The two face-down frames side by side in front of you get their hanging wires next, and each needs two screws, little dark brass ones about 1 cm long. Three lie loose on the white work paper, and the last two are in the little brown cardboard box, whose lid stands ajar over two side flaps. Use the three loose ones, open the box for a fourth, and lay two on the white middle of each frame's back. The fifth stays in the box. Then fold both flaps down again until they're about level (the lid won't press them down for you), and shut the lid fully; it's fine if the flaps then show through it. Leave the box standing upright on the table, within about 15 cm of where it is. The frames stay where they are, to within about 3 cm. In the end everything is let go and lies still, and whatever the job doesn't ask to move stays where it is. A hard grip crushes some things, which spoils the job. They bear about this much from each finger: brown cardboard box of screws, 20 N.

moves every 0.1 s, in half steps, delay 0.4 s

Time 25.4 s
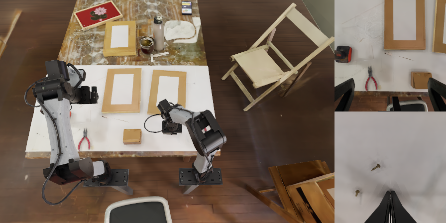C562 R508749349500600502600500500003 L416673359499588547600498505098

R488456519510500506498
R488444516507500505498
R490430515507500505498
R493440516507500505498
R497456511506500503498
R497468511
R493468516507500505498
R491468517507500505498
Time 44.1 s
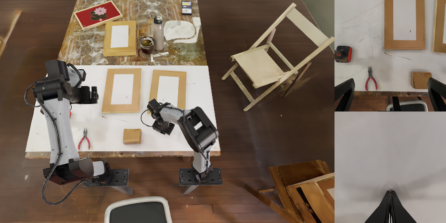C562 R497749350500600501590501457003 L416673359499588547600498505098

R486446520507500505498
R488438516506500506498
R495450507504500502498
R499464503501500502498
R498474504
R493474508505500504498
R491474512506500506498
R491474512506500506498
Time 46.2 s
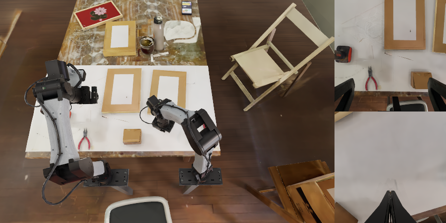C562 R497741350500600501591500458003 L416673359499588547600498505098

R535492623496478493498
R535498632497474495498
R535506635497472495498
R532524623495474496498
R530538610495474496498
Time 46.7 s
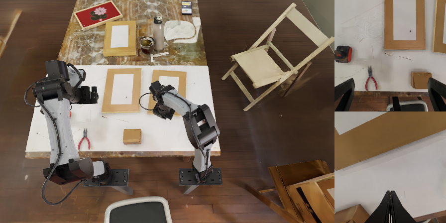C562 R499732370498600505592504462003 L416673359499588547600498505098

R524568581493478495498
R523592563491482496498
R519602533487488494498
R518600515485492495498
R514590496485496495498
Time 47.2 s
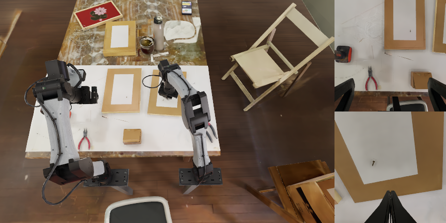C562 R504731397498600507597504475003 L416673359499588547600498505098

R516584484485498495498
R512548493494500497498
R508520502499500498498
R507514505499502498516
R507514505499502498516
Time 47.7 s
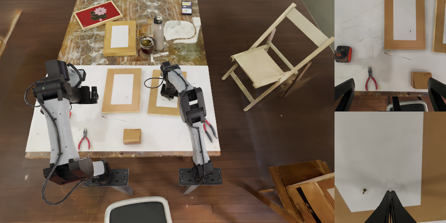C562 R506743400500600501598500481003 L416673359499588547600498505098

R507514505500502500511
R507514505
R506514503
R506514503
R506488506500502500500
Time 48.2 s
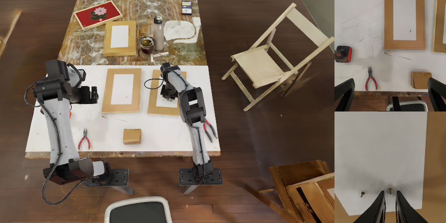C562 R506744399500600501598500481017 L416673359499588547600498505098

R503462510503500501500
R488436488507498512500 L505506493502500496495
R476422463509494523500 L512510484505502493495
R454428409507490547500 L523550473500502479481
R432438380509484567500 L534580466495504468484
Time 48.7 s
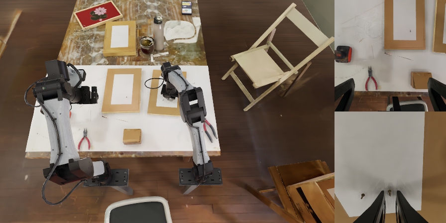C562 R507742401500600502598501480017 L416673359499588547600498505098

R417456349504480579500 L547616461488506456473
R410468337500476583500 L554630462486508448480
R404478331497474585514 L559634459486510444472
R398480326495472586514 L562632459487512443481
R397484324492472586521 L565634460486512441472
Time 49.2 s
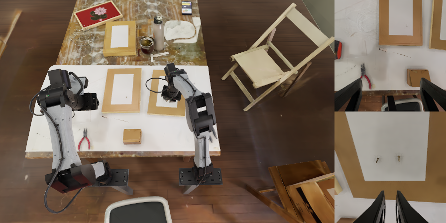C562 R501732386473596511595529487017 L419685354510590543599486505067

R405486321488472586515 L565638460485510439480
R421488337482476573516 L563628461485510439479
R437492352475478561510 L562618459485510439487
R442502393471484538506 L555578463490508439488
R446516423466490517500 L550548466490508439495
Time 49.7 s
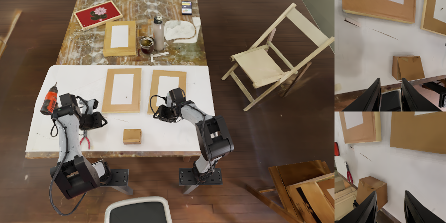C562 R483730359425565513566574508045 L428717345542586530589454507020

R458520452468494505500 L537518483499506450500
R473528465470498497500 L528502493503504461500
R486522476479500496500 L520492498506502475500
R491514484487500498500 L512492500508500486500
R496512489492500498500 L508492502508498490500
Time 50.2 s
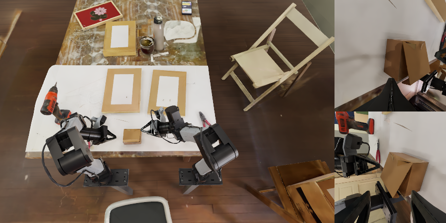C562 R470728342410543502543590510055 L437736337571568515567427514000

R497514488491500496500 L507494500504498491500
R497516488492500498500 L506494499502498492500
R497514488494500497500 L506496499502498492500
R498514489494500497500 L505496497501498495500
R502512492495500496500 L505498497
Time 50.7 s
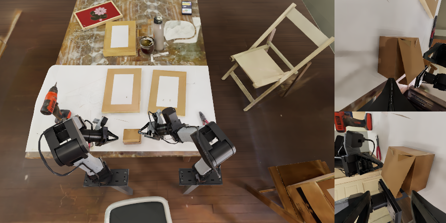C562 R469729340410543500543590505055 L439735336577563515562422512000

R503510494
R502508496
R502506496
R501504497
hold
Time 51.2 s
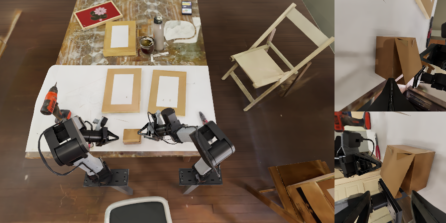C562 R468730339410544499544590503055 L439735336578560516559420511000

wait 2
R496500500 L514502496
R490498499 L529502495503500501500
R484498500 L536502498
R480496502 L539498503502500499500
R478492506 L527508503495498496500
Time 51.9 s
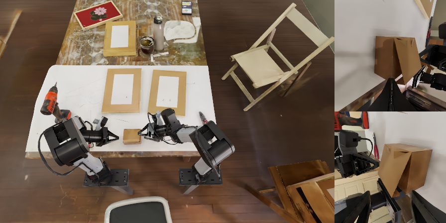C562 R468731339410545499545590502055 L440735336579560516559420512000

R478488510 L517520502491498496500
R482486513503502505500 L509522504492498498500
R486484515506502506500 L506520506494498497500
R488482516506502506500 L502518503
R489484513506502506500 L502518499496502505500
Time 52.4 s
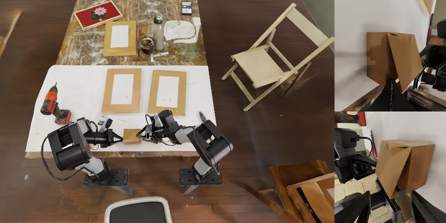C562 R466733336411546497546589500055 L445737335578560517559420510000

R491484512505500504500 L499518498497504506500
R493486511 L498516497496504509500
R493486511 L498516497496506509500
R493488508 L498516497496506509500
R496494505 L497516495496506509500
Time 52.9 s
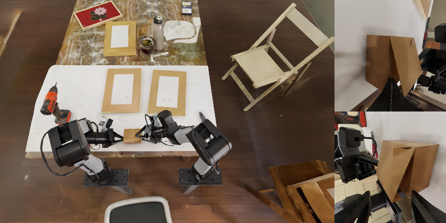C562 R465732337411545498545589500055 L446737336581556518554417513000

L495516496496504509500
L495516496496504509500
L497516495496504509500
L497516495496506509500
L497516495498506508500
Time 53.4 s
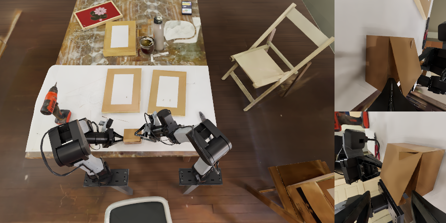C562 R464731338410544499544590502055 L447737336581556518554417513000

L495516496498506508500
R494500501 L497516495498506508500
R487500501 L495516496498506508500
R481498499 L495516496499506510500
R479498500 L495516496499506510500
R484498505 L495516496497506511500
R491498505 L495516496497506511500
R495484507502504503500 L495516496498506508500
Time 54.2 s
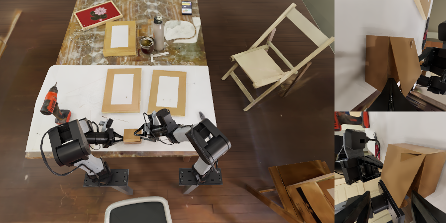C562 R463731338410545497544590502055 L447737336581556518554417513000

R495468507506502506500 L495514496498506508500
R492454514506502506500 L495514496498506508500
R489442518506502506500 L495516496499506510500
R489434529507502508500 L495516496499506510500
R492432537508502507500 L495516496499506510500
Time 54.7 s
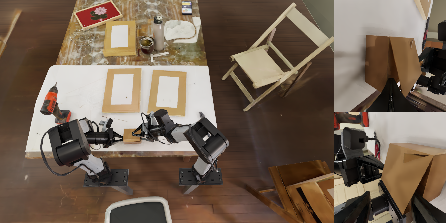C562 R461731338411545497545589502055 L447737336581555518554417513000

R496450544505500504500 L495514496499506510500
R500464551504500502500 L495514496498504508500
R501474553505498504500 L495514496498504508500
R501486553 L495514496498504508500
R502496547 L495514496498504508500
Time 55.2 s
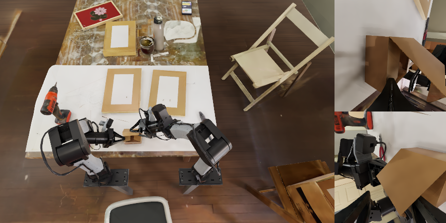C562 R459724343411546498546589500055 L447737336581555518554417513000

R503498545503496505500 L495514496498504508500
R502504538503496505500 L495514496498504508500
R503508533 L495514496498504508500
R503510529 L495514496498504508500
R503508526 L495514496498504508500
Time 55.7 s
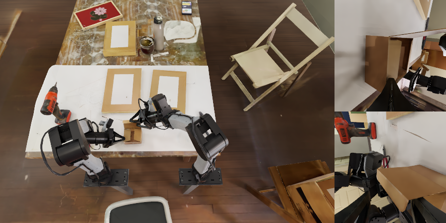C562 R458721354411546499546589501055 L447737336581555518554417513000

R502508524 L495514496498504508500
R504510523 L495514496498504508500
R503512521 L495514496498504508500
R505514520 L495514496498504508500
R505510516 L495514496498504508500
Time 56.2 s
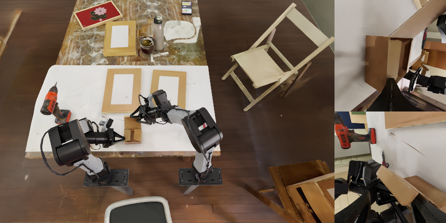C562 R458724360411545499545589501055 L447737336581555518554417513000

R504504514503498505500 L495514496498504508500
R503498510505498504500 L495514496498504508500
R502494508505498504500 L495514496498504508500
R513482502505498504500 L495514496498504508500
R522472494503498505500 L495514496498504508500
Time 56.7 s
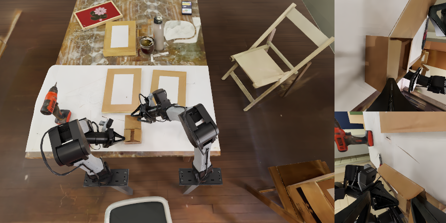C562 R458728363411546498546589500055 L447737336581555518554417513000

R538462489 L491494508503504512500
R548450483503498505500 L485472518508504514500
R539450491507498508500 L469452518509504516500
R523460500508496507500 L455436517510502513500
R513476499506496506500 L443436517511502507500
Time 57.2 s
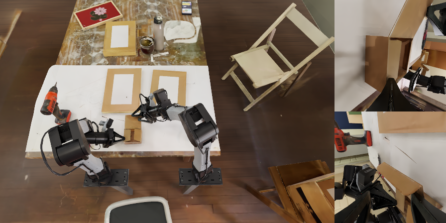C562 R460728363412547498547588499055 L447737336581555518554417513000

R509478499506496506500 L436442517511502507500
R505474501507498508500 L448460510512504505500
R505476501507498508500 L464478502509506504500
R505476501507498508500 L480488502508506502500
R505476501507498508500 L486490508509504504500
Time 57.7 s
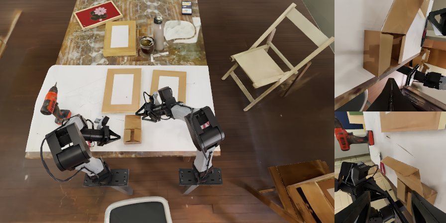C562 R464724362412547498547588499055 L440728335579559514557419516000

R504478502506498506500 L486488513509500504500
R502484499505498504500 L487488514508498502500
R502492499 L487488514506498503500
L490488515505498501500
L491488512
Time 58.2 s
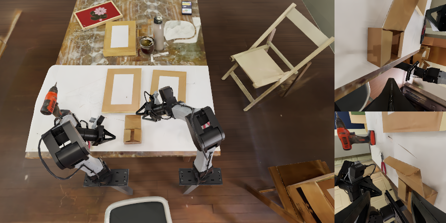C562 R465721363411545498545589501055 L438726334580559513558420514000

L495492507
L498496504
L499498503
hold
hold
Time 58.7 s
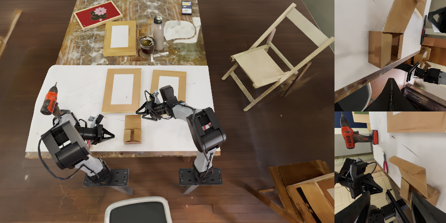C562 R465720363410544498544590503055 L436725335579560514559420512000

hold
R508498509503496498495 L503496505506500510514
R516492519506490499495 L505494509510500522506
R545506529511474496482 L515496510509500543505
R570528533515460494484 L527502503500500556500
R597560536523444491473 L536512495491492568511
R607572537531432494480 L534526487483484575509
R595566540542430501482 L527528496481476583512
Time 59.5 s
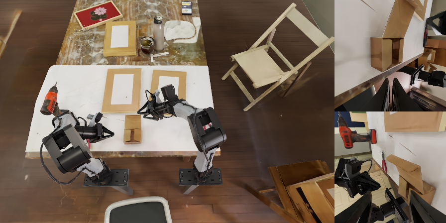C562 R469719364412547494547588501043 L436723339571567520568427502005

R587568537545432502490 L516530507484468588509
R567566516537444499489 L505528516491466596512
R549564497524456498495 L497518527504466602509
R528550488511472496500 L495516531513468601511
R516540491504482495500 L491512533520472602508
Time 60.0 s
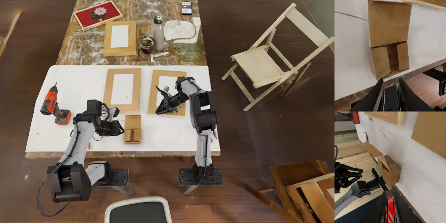C562 R490727370422553467551585514005 L449724338536592516593465492024

R508530493498490497500 L490506538526476589509
R506526494495494496500 L492500542530482575505
R506526494493496495500 L488500539530486555500
R506526494491498496500 L487504538528492539500
R504522495493498495500 L476512523522494529500
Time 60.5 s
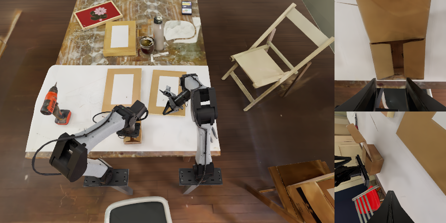C562 R496732370428557462547582534000 L455730339475596511597525495042

R503512498 L468516509513498522500
L474512503510498517500
L477512500508500514500
L481510499507500512500
L480508498505500513500
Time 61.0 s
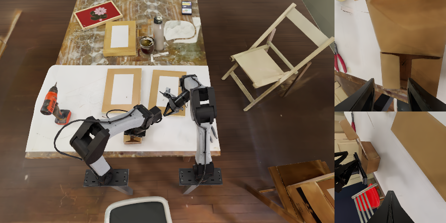C562 R497735369429558459548582532000 L453732343453587516588547502044

L481508499507500512500
L484508500507500512500
L486506499506500510500
L491502501504500507500
hold
